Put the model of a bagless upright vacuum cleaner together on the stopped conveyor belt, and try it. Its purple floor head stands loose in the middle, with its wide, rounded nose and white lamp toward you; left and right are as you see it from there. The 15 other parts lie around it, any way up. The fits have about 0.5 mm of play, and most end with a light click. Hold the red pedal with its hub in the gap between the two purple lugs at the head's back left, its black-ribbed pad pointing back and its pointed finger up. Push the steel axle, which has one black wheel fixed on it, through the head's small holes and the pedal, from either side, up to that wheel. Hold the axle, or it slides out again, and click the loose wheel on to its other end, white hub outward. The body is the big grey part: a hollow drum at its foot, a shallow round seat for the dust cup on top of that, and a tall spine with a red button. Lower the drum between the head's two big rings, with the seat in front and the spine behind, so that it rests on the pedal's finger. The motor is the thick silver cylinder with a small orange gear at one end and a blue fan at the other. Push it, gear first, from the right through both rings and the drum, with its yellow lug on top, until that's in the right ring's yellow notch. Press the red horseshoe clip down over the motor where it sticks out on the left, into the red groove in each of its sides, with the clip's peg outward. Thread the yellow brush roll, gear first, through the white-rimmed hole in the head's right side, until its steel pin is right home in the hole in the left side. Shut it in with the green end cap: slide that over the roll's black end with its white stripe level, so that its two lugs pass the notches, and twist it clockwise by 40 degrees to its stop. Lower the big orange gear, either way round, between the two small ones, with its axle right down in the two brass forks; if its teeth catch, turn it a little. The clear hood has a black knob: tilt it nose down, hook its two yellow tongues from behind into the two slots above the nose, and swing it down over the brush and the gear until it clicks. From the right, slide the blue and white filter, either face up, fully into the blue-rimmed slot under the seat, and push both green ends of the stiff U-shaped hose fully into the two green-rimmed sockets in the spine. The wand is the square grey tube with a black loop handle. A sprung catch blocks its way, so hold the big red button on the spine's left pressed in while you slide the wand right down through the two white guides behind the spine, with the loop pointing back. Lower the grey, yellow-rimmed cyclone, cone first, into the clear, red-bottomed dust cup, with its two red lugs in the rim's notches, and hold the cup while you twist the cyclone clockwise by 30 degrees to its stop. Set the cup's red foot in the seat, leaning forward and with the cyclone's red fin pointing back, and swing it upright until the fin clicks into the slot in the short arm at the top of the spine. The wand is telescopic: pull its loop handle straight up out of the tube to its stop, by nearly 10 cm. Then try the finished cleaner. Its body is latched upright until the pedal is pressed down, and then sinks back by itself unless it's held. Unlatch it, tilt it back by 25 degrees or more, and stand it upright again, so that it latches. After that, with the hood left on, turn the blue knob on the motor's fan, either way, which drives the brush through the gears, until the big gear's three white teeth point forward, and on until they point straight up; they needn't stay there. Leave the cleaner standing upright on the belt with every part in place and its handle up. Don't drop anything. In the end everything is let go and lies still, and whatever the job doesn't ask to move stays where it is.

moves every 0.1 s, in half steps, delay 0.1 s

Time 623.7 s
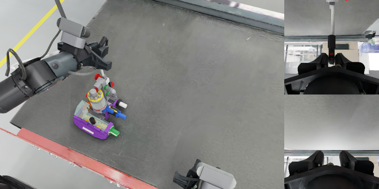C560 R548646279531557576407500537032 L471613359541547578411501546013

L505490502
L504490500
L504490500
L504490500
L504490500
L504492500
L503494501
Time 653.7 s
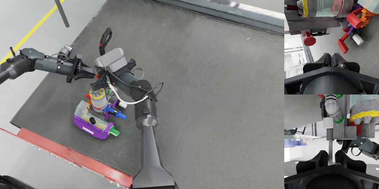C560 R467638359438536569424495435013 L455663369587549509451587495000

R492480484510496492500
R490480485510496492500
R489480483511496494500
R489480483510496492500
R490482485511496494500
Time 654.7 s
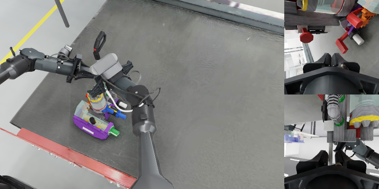C560 R465636355438536570427505432013 L455663369587549509451587495000

R493482492
R491482493
R491482493
R491484493
R491484493
R493490494
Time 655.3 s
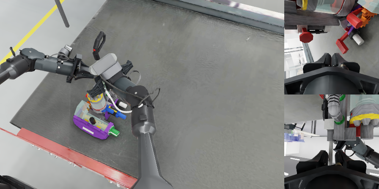C560 R465635355439535571426506433013 L455663369587549509451587495000

R494494496
R500500500500500500500
hold
hold
hold
R503502507497500503526
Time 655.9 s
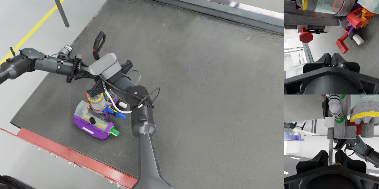C560 R465634355439535571426507433013 L455663369587549509451587495000

R505504513494502507526
R510502520491504510514
R516508526489506511500
R515516518493504505500
R514520508499502496500
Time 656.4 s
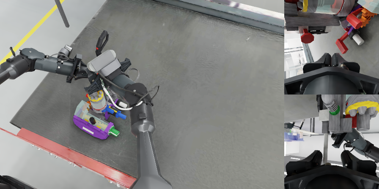C560 R463632355436533570426501432039 L455663369587549509451587495000

R518516513499504496500
R520516518494506502500
R518514513496504501500
R513514506500502496500
R518516513499504498500
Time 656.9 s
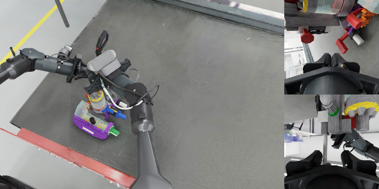C560 R463633355436533569427501432039 L455663369587549509451587495000

R520514520494506502500
R518514513496504501500
R515514505499504498500
R515516505502504493500
R517514511497504499500
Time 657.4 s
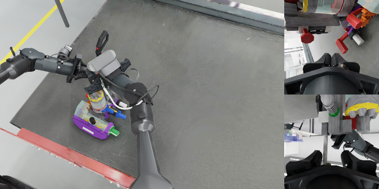C560 R463634355436534569427502431039 L455663369587549509451587495000

R522508519495506504500
R522506519496508506500
R520508518495506504500
R522512517496506501500
R519512516496504501500
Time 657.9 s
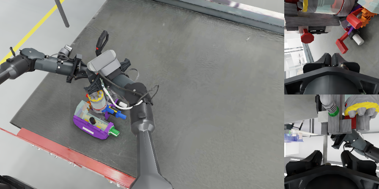C560 R463633356436533569427500432039 L455663369587549509451587495000

R521514516496506500500
R521514516497506499500
R518512513
R512508510
R508502505
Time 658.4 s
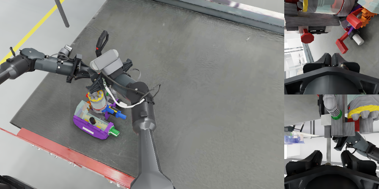C560 R464634357437535569426498433039 L455663369587549509451587495000

R503498503
R503498503
hold
hold
hold
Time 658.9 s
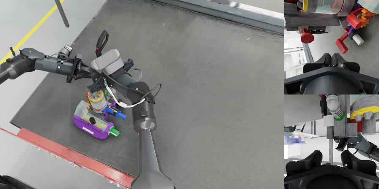C560 R465635357437535570425499434039 L455663369587549509451587495000

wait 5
R507496491
R514494482
R521492475
R521488471497498503500
R516488468
R512490470497496503500
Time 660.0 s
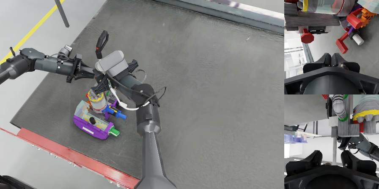C560 R470633355439535571424501435039 L455663369587549509451587495000

R506494472497496503500
R503496475
R503496475
R502496476
R502494478
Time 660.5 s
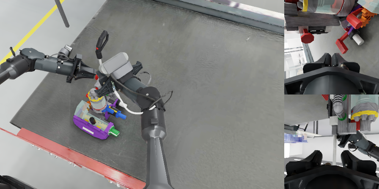C560 R472631352439535571424501435039 L455663369587549509451587495000

R501496480
R498500484
R495504487497498503500
R493506488497498503500
R492506490495496504500
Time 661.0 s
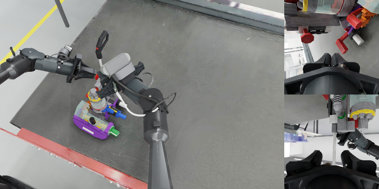C560 R474630350439534572424502435039 L455663369587549509451587495000

R490506491495496504500
R490504491495496504500
R493504492
R493504494
R497502497
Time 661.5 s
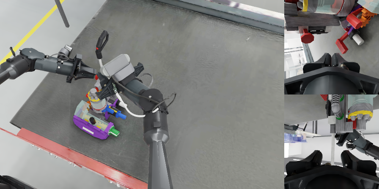C560 R473630350438535571425501434039 L455663369587549509451587495000

hold
hold
hold
hold
R506500487495502504461 L491498493505500507500
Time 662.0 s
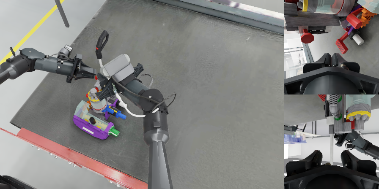C560 R473630349438535570425500434039 L455663369587549509451587495000

R512500476488504509461 L482496486511498511500
R521502464480508516476 L467492476519498516500
R526506460475510518500 L459488471525498521500
R527514460469510520500 L451488467531498527500
R527522460467510521500 L444488466534498528500
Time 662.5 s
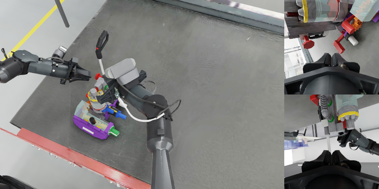C560 R475630343437536569423486438000 L450661364582555514444583501000

R526532462463510521500 L440492465537498529500
R526538462461512521500 L440494465537498531500
R524544467458512520500 L437496468538496533500
R523548470458512520500 L434496472539494534500
R521552475458512520500 L434498472539494534500
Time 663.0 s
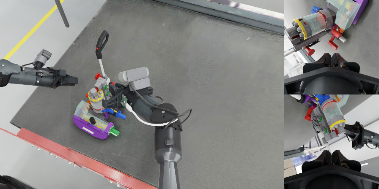C560 R480634334437543564423456454000 L438655353570564531429568520000

R521554477458512520500 L434498472537496535500
R519556482458512520500 L432500474538494537500
R518558485458510518500 L433500476539494536500
R517564489456510519500 L432498479539494536500
R516572492453510518500 L429496482539492536500
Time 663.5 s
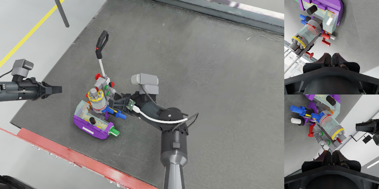C560 R483640330435549558428435475000 L426650342557567548418546534000

R516576496453510518500 L428496485540492538500
R516576498455510517500 L429494486540490538500
R515572501457510516500 L427492489542490538500
R513568501461510515500 L428488491544490537500
R511564502464508512500 L437486498541490534500
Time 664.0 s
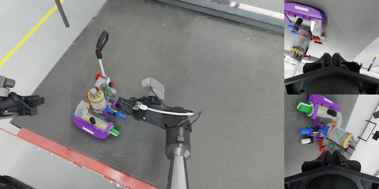C560 R486652329433556549437423503000 L414648331543564564411519540000

R510560503466506511500 L446482505539492528500
R510560505468506510500 L465484520529494521500
R508562505468504510500 L482486532522496513500
R501562508471504509500 L493490539516498509500
R493560509477502507500 L497490542514498508500
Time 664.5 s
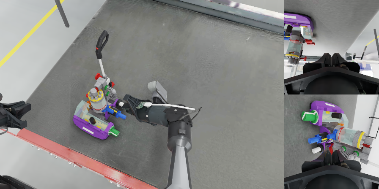C560 R488661331432560542444420524000 L407647326535561571408507539000

R493544505484498504500 L499490541514500510500
R485536506492496501500 L499490541514498508500
R479530508496494500500 L498490539514500508500
R477530507 L501486530512500504500
R479528508 L501484521511500500500
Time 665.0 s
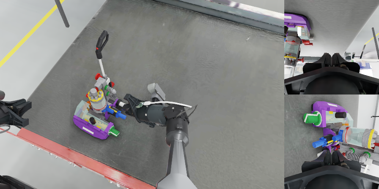C560 R486667332431561538446421530000 L407648329532561572408503539000

R488522507 L501486513508500499500
R488518507 L500492506
R488518507 L499496503
R484520508
R484522508
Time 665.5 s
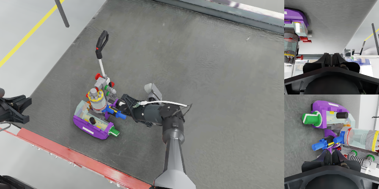C560 R484669333431562538446422530000 L407646331532558575408501539000

R487518505
R491514504
R494510502
R494510502
R496510500
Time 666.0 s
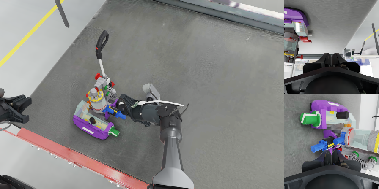C560 R482671334431562538446422531000 L407646331533558575408501539000

R496510500
R496508500
R497504499
hold
hold
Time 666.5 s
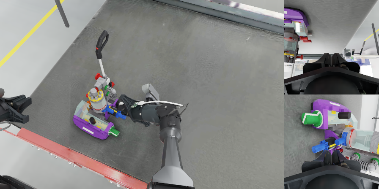C560 R482672334431562537445422529000 L407646331533558575408501539000

hold
R499506498
R499512498
R500518500
R501518497
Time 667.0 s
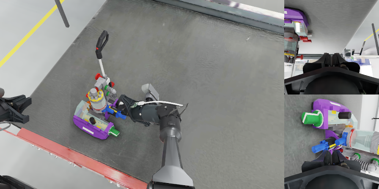C560 R482672335431562537445421528000 L407646331533558575408501539000

R501520497
R503522497
R503522497
R502518495
R502514495
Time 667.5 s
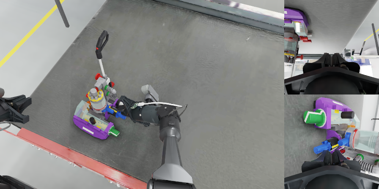C560 R482675335430561537445421528000 L407646331533558575408501539000

R502510495
R502510495
R502510495
R502510495
R502508495
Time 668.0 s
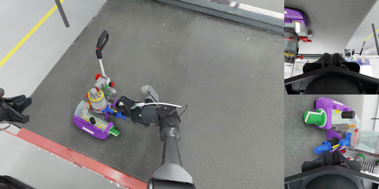C560 R481675335430561537446421528000 L407646331533558575408501539000

R502508495
R500508496
R501506497
R503506497
R501506497
